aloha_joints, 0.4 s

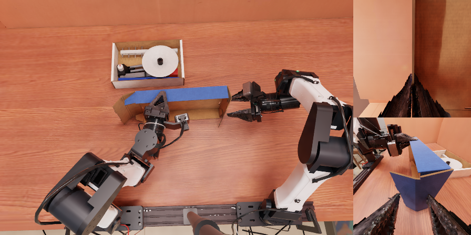R joints -10 115 72 -69 -70 -109, 328 -148 131, 5 94 -35, 100 -8 -5, 50. L joints -37 95 19 76 -24 91, 354 74 179, 98 -21 0, 0 0 -100, 3. Camera 38 30 885, 33 0 -95, -3 -100 -1
[-0.645, 1.662, 0.333, 1.334, -0.420, 1.582, 0.03, -0.171, 1.999, 1.258, -1.199, -1.216, -1.900, 0.54]

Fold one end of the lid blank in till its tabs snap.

[-0.643, 1.685, 0.325, 1.327, -0.408, 1.561, 0.00, -0.164, 2.000, 1.260, -1.206, -1.248, -1.917, 0.55]
